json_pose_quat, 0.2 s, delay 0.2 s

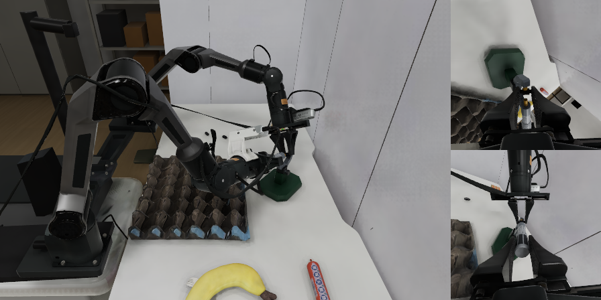R 417 -96 151, 66 69 -31, 73 -49 48, 24. L 494 -13 118, 17 -54 -82, 73 -49 47, 21. Camera 285 -711 598, 3 83 -56, 100 -3 0
{"right": {"position": [0.417, -0.096, 0.151], "rotation": [0.084, -0.635, -0.500, -0.583], "gripper": 0.024}, "left": {"position": [0.494, -0.013, 0.118], "rotation": [0.294, 0.862, 0.411, -0.040], "gripper": 0.021}}

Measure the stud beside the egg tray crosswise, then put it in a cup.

{"right": {"position": [0.417, -0.096, 0.149], "rotation": [-0.237, -0.284, -0.756, -0.540], "gripper": 0.017}, "left": {"position": [0.495, -0.011, 0.118], "rotation": [0.294, 0.861, 0.413, -0.039], "gripper": 0.010}}
